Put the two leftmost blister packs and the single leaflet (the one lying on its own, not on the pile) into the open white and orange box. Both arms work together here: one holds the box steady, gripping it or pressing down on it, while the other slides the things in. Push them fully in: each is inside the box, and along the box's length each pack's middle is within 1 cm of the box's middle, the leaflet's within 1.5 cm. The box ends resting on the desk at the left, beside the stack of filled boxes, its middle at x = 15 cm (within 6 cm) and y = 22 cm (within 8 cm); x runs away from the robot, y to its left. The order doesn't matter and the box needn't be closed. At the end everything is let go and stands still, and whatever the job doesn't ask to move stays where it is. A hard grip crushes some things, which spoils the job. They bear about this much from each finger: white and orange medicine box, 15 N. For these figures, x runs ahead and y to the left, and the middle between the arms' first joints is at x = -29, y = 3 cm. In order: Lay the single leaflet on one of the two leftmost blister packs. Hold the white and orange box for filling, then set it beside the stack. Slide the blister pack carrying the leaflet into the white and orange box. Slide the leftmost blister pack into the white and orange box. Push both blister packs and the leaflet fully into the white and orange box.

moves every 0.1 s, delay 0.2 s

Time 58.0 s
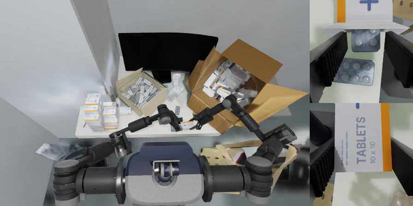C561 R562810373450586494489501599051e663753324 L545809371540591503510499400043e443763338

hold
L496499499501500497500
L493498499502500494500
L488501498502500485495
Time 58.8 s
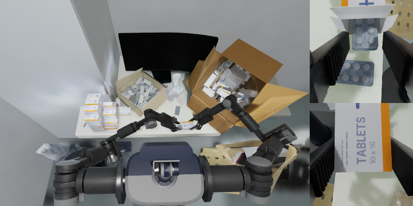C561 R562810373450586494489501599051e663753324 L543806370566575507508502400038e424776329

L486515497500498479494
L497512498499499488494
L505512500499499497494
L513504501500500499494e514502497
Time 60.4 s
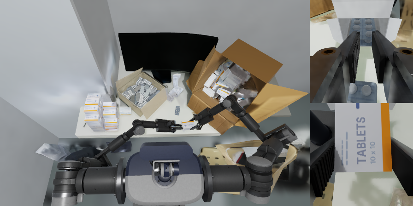C561 R563810373450586494489501599051e663753324 L548810370590544509510500401014e411789310

L486500499
L493500499
L497501500
hold
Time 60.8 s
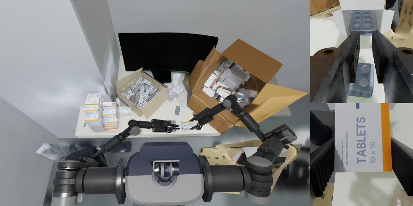C561 R563810373450586494489501599051e663753324 L542809370590544509510500400014e406789309

hold
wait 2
L498496500499500506500
L495493500498500511500
R499497500500500504500 L490482501499501520500
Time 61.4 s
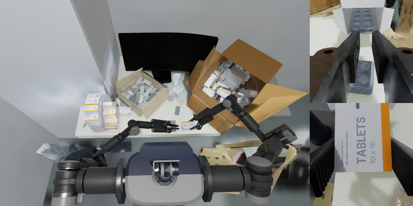C561 R563810373450586494489501599051e663753323 L540810370588546509510499401014e406788311

R498493500500500509500 L485477501499501529500
R487494500499501512500 L477467506500503531500
R475495500498502513500 L469465507500504532500
R457498499498503507500 L462464511501504532500e540437556
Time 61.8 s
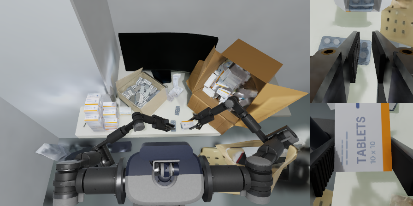C561 R560807373442581494489499599051e664754322 L532806369566575505510497401014e415779326

R443502500499504502500e469515518 L458464512500504532500e540435546
R434500499501502501500 L458463511500503526500
R433500499501502500500 L456462510501503521500
R431499499500502501500 L452463507501502513500
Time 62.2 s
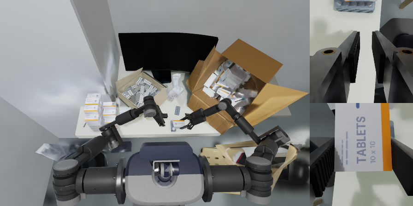C561 R542808374435576496495501600051e655760323 L513793371523597499505498400014e429755349

R430499499500502501500 L450461507501502506500
R430500499500502501500 L446462506501501504500e469478516
R431499498500502501500 L446463507501500503500e465476516
R431499498500502501500 L444463508501501504500
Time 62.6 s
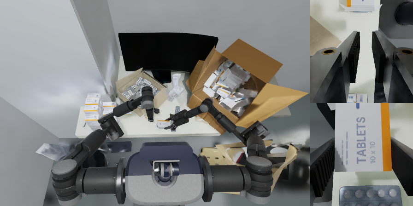C561 R514809374435576500501501600051e635766332 L492778372504600499502498400014e427742356

R431498497500502501500 L445464507501501503500
R434499497500502501500 L446474512501500498500
R436500498500502500500e439503500 L445483518501500494500
R449505498500501498500e446499500 L442495524500500489500e422497492
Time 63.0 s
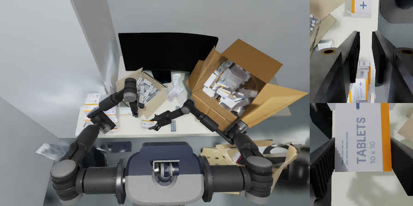C561 R487810375435576503506501600051e612768337 L469763375500600499500499400014e412734360

R457507495499500497500 L441505529500500485500
R473512497499500494500 L435508531500498486500
R482512498499500493500 L437509529500498486500
R490509499500500492500 L454507520499498489500
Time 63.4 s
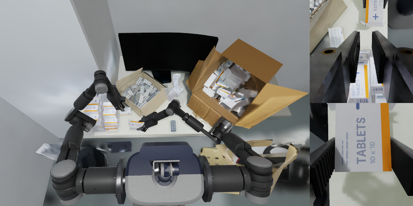C561 R468814375439579504508501600051e592767337 L446761385519598499496500400014e383734356

R495507499500500492500 L470506513499498493500
R497504499500499495500 L486503506500499497500
R498502499500499497500 L495501501
R499501500500500498512
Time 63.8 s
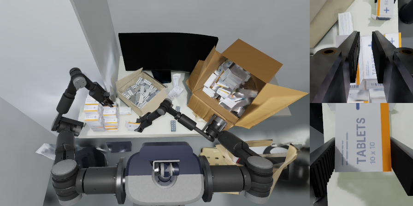C561 R465818374448585504508500600051e582763339 L430764392533594499496500400014e366738347

R500500500500500499512e501493506
R500500500500500500509e503495506 Le496496499
R501500502 Le496496499
hold
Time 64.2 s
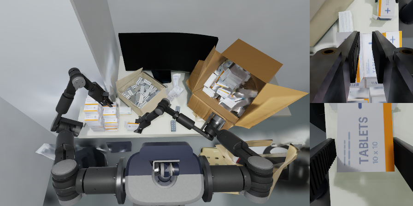C561 R464818374450587503507500600060e580760341 L430764392534594499497500400014e365738347

hold
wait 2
R501499500
R501498500
R505491500
